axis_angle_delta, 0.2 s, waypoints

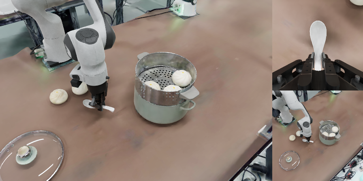R 505 -13 70, 2 1 -100, -60 80 -1, 16. Camera 1017 -219 718, -55 42 -72, 59 80 1

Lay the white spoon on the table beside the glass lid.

position: -1.0 -0.1 0.0; rotation: -0.09 0.99 -0.08 1.0; gripper: 0.0
